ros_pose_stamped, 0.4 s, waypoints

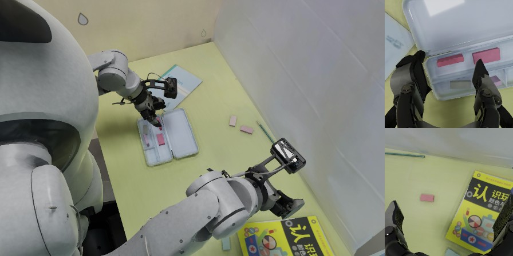R 457 -243 206, 79 12 -60, 16 -99 1, 121. L 281 177 56, 40 -14 -90, -33 -94 0, 58. Camera 149 -425 859, 23 53 -82, 92 -39 0
right_pose: {position: {x: 0.4575, y: -0.2426, z: 0.2058}, orientation: {x: -0.890, y: -0.073, z: -0.449, w: 0.030}}
right_gripper: {position: 0.1206}
left_pose: {position: {x: 0.2808, y: 0.1772, z: 0.0562}, orientation: {x: 0.962, y: -0.164, z: 0.215, w: 0.037}}
left_gripper: {position: 0.0577}

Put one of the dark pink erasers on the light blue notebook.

left_pose: {position: {x: 0.2785, y: 0.1774, z: 0.0274}, orientation: {x: 0.962, y: -0.169, z: 0.211, w: 0.037}}
left_gripper: {position: 0.0571}
